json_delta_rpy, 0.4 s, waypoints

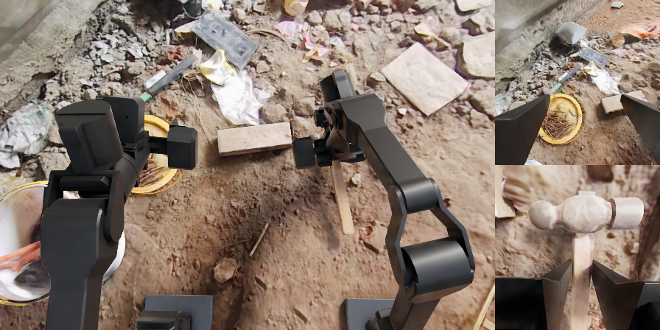R 363 -123 39, 0 2 -100, 14 -99 -2, 19. L 351 212 294, 76 1 -65, -7 -99 -10, 86. Camera 126 4 836, 27 8 -96, 2 -100 -7

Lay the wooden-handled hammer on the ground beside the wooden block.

{"right": {"position": {"x": -0.7, "y": 0.0, "z": -14.6}, "rotation": {"roll": -0.1, "pitch": 0.1, "yaw": -0.2}, "grip": 0.00}, "left": {"position": {"x": -0.1, "y": 0.0, "z": 0.5}, "rotation": {"roll": 13.5, "pitch": 1.2, "yaw": -11.2}}}
